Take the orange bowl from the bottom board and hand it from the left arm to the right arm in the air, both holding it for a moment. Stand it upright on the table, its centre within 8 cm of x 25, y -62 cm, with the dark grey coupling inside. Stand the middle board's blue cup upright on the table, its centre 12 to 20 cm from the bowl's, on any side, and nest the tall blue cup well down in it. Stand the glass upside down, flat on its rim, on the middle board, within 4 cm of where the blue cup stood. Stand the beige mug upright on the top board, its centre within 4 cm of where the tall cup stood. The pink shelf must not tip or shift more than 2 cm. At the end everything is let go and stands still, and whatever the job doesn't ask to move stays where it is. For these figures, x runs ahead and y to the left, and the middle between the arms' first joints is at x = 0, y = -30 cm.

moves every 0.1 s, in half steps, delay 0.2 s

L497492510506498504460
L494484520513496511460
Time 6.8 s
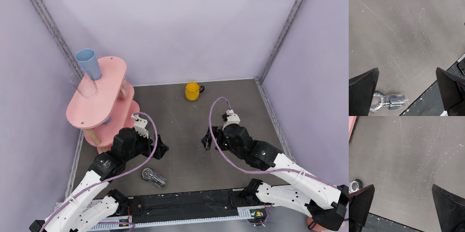C557 R535689345461558572591534522090 L480684337560547565580464452088

L482496531516494525464
L471506538519492538492
L456518547522492554495
L446524552523492568500
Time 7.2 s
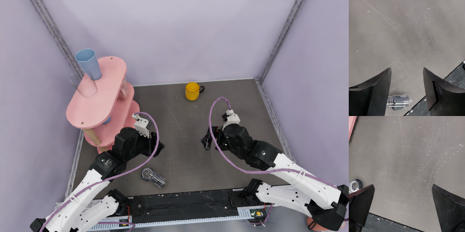C557 R535689345461558572591534522090 L478686339555549567583470454046

L437530557524492578500
L433534561521494586500
L431542559521496590500
L431546561519498592500
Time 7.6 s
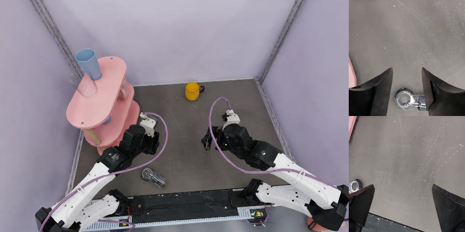C557 R535689345461558572591534522090 L471694345536560571589499455043

L431540557517502592500
L432538555515502591500
L432534553511504591500
L432530553509504591500
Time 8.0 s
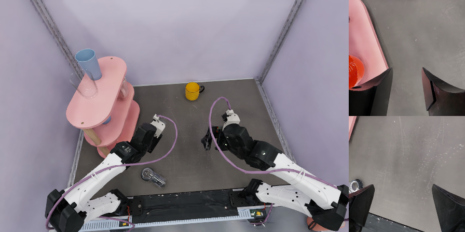C557 R535689345461558572591534522090 L462704352509567574581538455043

L428528551505502591500
L422530548503500589500
L423528540500496578500
L425528534499494568500
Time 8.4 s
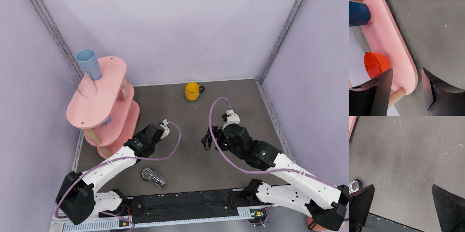C557 R535689345461558572591534522090 L453712358483566573556567451043

L432520529500492550500
L440516521501490536500
L453508514502490522500
L463502511505488512500
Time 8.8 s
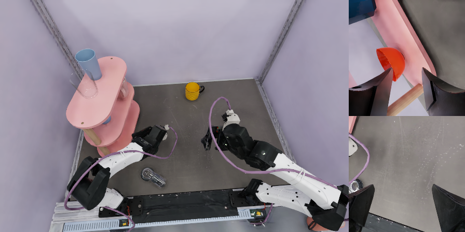C557 R535689345461558572591534522090 L443719361463562569533578447043

L473498508505490508500
L480498504504492506500
L492496501500498504500
L500496498498500502500
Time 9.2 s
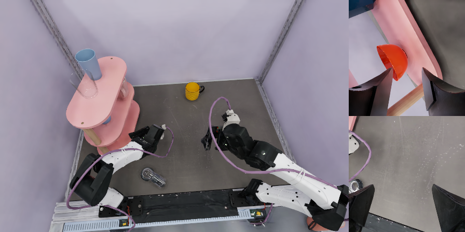C557 R535689345461558572591534522090 L439720363458560568531580449043

L500496498
L500496498
L498496498
L498496500
L498496500
L500494502
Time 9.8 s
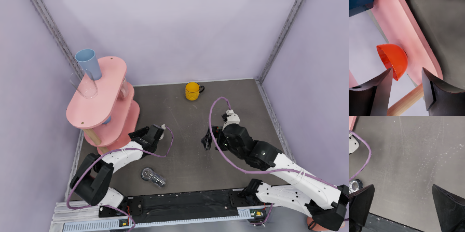C557 R535689345461558572591534522090 L439721363458560568531580448043

L502494502
L502494504
L502494504
L500494504
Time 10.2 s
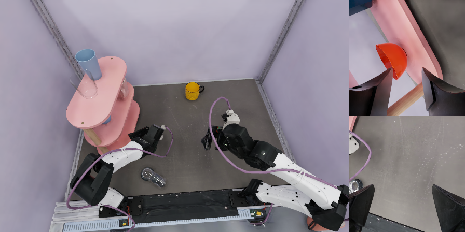C557 R535689345461558572591534522090 L438721362457561567530579447043

L502494504
L502494504
L502494504
L488490505504492500500
L473486506508482503500
L456486505512474503500
L439484505514464505500
L425484512518456503500
L418484518524452502500
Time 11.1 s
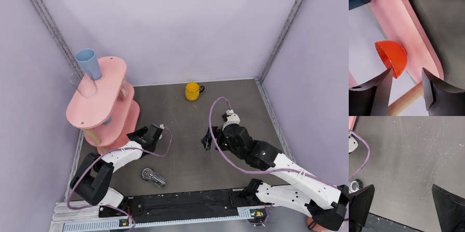C557 R535689345461558572591534522090 L435721362454560565533580450043

L416496520518460503500
L418508520512468505500
L434520523508480503500
L446530526502490500500
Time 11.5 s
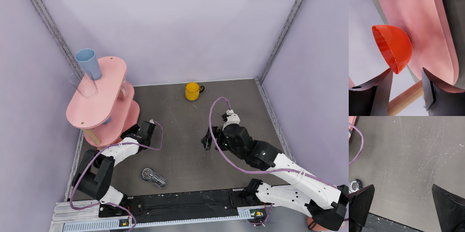C557 R535689345461558572591534522090 L423722362440557557540582460043

L462526523
L474524520
L485516515
L493512511
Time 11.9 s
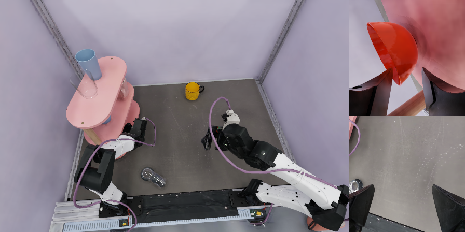C557 R535689345461558572591534522090 L414726364436556552543583464043

L500504506500502500500
L502498502
hold
hold
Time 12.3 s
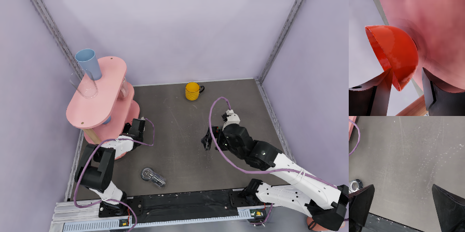C557 R535689345461558572591534522090 L413727365436556553543583463043

hold
hold
R500500500500500500460 L500498502500500502460
R500500500500500500460 L502498502500500502460
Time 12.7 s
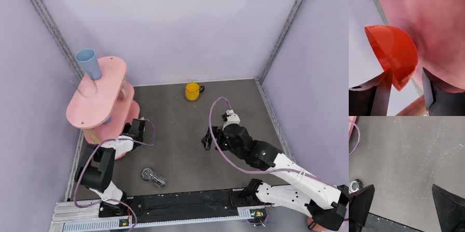C557 R535689345461558572591534522090 L413727365436557552543582463043

R500500500500500500460 L502498502500500502470
R500500500500500500485 L500496502502498502494
R500500500500500500489 L500496504502498502494
L500496504502498500494
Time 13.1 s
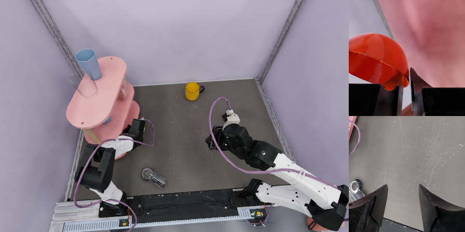C557 R535689345461558572591534522044 L413727365436557552543582462007

L500496504
L500496504
L500496506
L500494506
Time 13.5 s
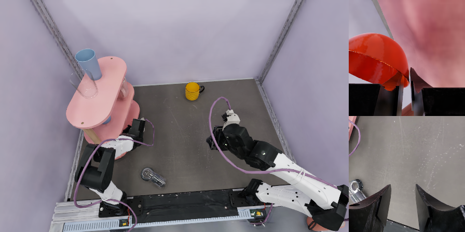C557 R535689345461558572591534522037 L413727365436557551543582462007

L500494506
L502494506
L502494506
L513486515510504499494
L522478522514510497494
L550476532514524497494
L577474540514536497494
L617476545512554497494
L643480547508566497494
L670468553510576497494
